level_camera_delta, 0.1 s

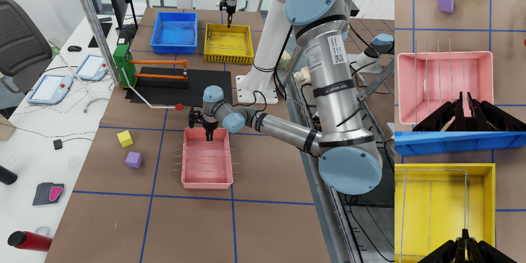R 292 903 1763, 1 100 -2, 8 2 100, 4. L 74 854 561, 0 100 0, 3 0 100, 17. Camera 1007, 2 82 58, 100 -2 0

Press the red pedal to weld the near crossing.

R506502515500500500496 L500500500500500500501
